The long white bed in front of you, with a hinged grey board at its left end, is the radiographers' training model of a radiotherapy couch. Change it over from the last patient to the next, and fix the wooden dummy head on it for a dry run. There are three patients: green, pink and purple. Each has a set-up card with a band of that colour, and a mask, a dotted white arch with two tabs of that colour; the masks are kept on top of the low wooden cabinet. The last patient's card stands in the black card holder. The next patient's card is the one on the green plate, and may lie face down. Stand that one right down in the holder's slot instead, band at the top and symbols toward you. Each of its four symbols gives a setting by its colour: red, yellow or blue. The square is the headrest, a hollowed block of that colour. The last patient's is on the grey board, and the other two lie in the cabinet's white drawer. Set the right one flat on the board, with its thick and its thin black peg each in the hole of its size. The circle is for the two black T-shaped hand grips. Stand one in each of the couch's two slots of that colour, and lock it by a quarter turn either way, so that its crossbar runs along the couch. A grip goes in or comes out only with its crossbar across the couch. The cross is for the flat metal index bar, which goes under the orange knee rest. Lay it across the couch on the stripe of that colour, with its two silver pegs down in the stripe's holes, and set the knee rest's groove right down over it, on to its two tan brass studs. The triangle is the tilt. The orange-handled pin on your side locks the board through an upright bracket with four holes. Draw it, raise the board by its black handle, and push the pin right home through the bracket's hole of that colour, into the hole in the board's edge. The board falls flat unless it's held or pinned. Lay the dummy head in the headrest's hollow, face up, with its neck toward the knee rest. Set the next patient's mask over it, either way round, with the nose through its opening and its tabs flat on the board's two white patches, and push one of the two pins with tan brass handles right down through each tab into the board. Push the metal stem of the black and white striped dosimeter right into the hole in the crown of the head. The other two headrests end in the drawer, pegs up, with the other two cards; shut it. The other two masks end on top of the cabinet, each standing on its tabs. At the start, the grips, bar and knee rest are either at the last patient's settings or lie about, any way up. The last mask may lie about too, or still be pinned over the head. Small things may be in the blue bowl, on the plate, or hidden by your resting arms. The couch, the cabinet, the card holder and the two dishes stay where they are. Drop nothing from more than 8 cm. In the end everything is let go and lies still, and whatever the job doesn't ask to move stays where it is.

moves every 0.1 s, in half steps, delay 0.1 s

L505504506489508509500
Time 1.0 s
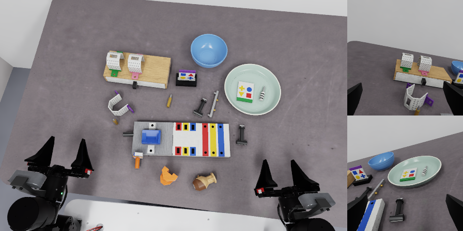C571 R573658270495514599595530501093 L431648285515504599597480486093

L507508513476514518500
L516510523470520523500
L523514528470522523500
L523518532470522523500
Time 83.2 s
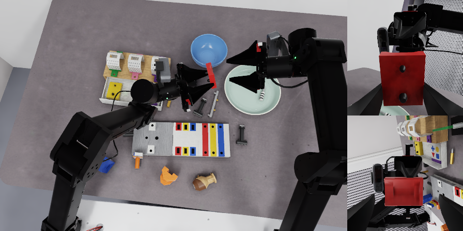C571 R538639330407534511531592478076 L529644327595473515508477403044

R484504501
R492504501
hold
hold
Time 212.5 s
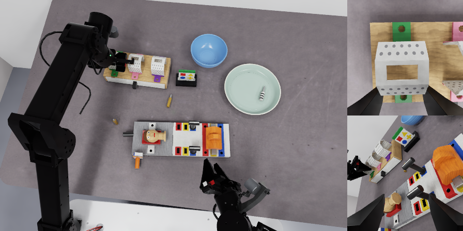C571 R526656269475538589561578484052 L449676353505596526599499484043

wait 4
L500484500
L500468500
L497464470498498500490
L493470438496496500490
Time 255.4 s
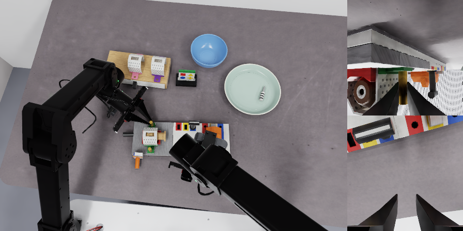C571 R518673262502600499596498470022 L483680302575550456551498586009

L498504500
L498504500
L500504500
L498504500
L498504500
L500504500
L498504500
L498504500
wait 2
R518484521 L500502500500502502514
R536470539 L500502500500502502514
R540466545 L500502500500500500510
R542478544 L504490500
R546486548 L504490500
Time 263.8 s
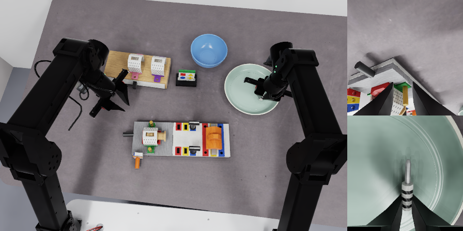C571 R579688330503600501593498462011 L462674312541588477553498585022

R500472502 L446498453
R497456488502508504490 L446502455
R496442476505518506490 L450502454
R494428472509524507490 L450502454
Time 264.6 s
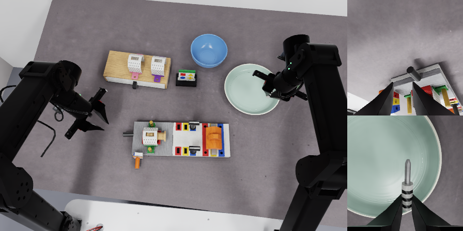C571 R579671325500600506586503449011 L447673298541588477553498585022

R455440472511526509490
R449452472511526509490
R445456473511526509490
R463468485509518507490
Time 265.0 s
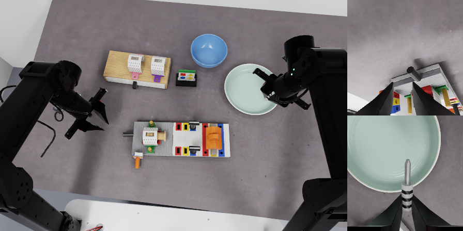C571 R571659318497599513577510436011 L447673298541588477553497585022

R459472486507518507490
R446474479507522507490
R437466473511526509490
R455474486508518505490
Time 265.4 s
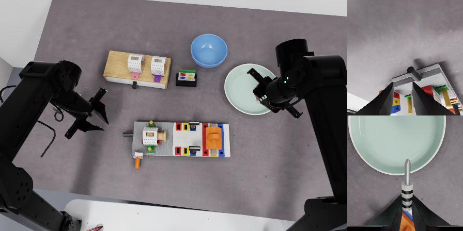C571 R562653313495598518568516429011 L447673298541588477553497585022

R459480488508520505490
R448484482508522505490
R436474478510526505490
R453480486508518505490
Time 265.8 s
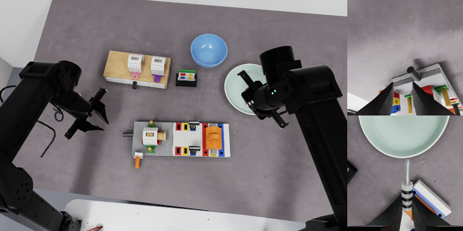C571 R550648308494597524557523421011 L447673298541588477553497585022

R457488488506520503490
R446488485508522505490
R430484478510524505490
R451488486508518505490
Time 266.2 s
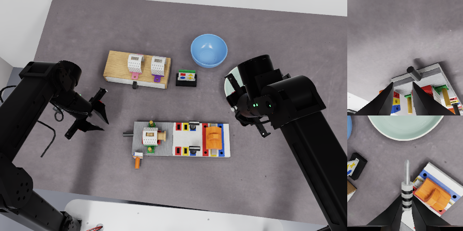C571 R541646305494596528549527417011 L447673298541588477553497585022

R457492488508520503490
R447494487508522505490
R430492480511524507490
R451494488507518505490
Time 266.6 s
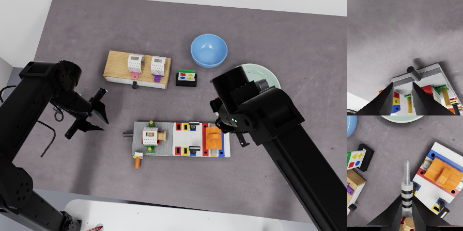C571 R530644301495594533539532414011 L447673298541588477553497585022

R455496490506520503490
R445498489508522503490
R428500482508524505490
R451498490508518505490
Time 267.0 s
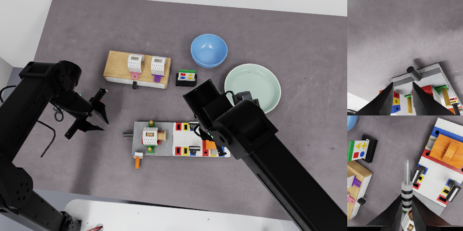C571 R519644297496593537528537411011 L447673298541588477553497585022

R455502492508520505490
R443504491508522505490
R427508486508524505490
R451506490506518503490
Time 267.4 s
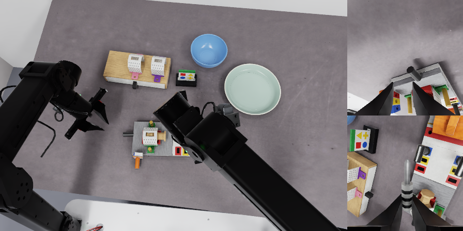C571 R507645294497591542517542411011 L447673298541588477553497585022

R457508490506520503490
R447512491508524505490
R431518486508524505490
R451514488506518503490
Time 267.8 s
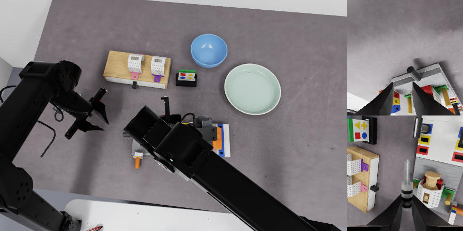C571 R496646292499589546505546412011 L447673298541588477553497585022

R459516492504512500490
R447520493502508500490
R437530492502506498490
R455524488
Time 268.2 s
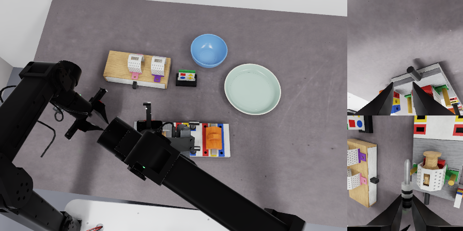C571 R485650290500587549498549413011 L447673298541588477553497585022

R461528491
R451534496
R442546499
R461536491
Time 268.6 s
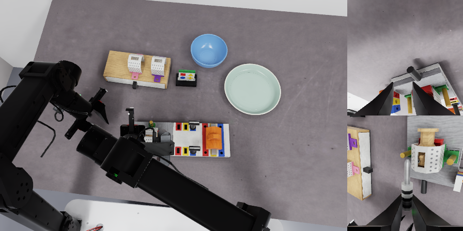C571 R472656289501587549497549413011 L447673298541588477553497585022

R470540497
R464548507
R459566510
R472550500
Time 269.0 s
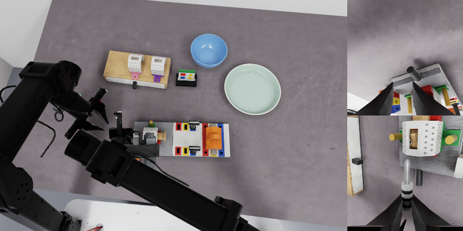C571 R466663290501587549497549413011 L447673298541588477553497585022

R484542503
R491542511
R491548515
R493546513
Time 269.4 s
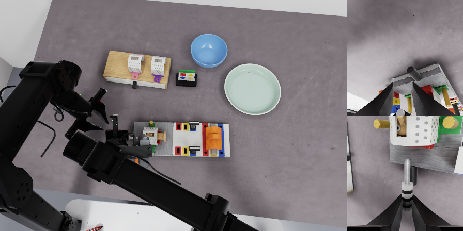C571 R462672291502587549497549413011 L447673298541588477553497585022

R493536511
R495530507
R496526504
R498522504
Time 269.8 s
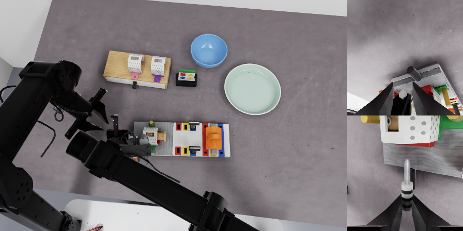C571 R461676292501587549496549413011 L447673298541588477553497585022

R507518505
R512514505
R514504505
R508498503
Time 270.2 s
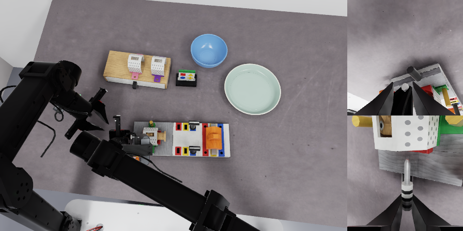C571 R463679293503587549497549413011 L447673298541588477553497585022

hold
hold
hold
hold
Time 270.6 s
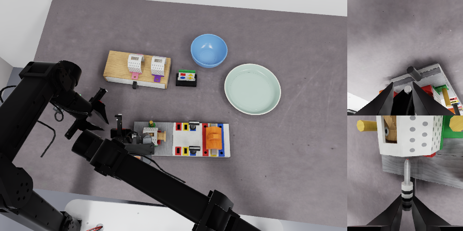C571 R463679293502587549497549413011 L447673298541588477553497585022

R500502500
R500502502
R504502502
R510504501
R512502501
R510496503
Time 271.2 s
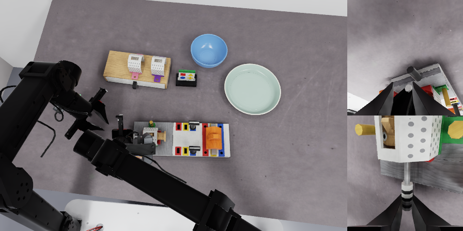C571 R465679293503587549498549413011 L447673298541588477553497585022

R510496501
R512500501
R510500501
R510500501
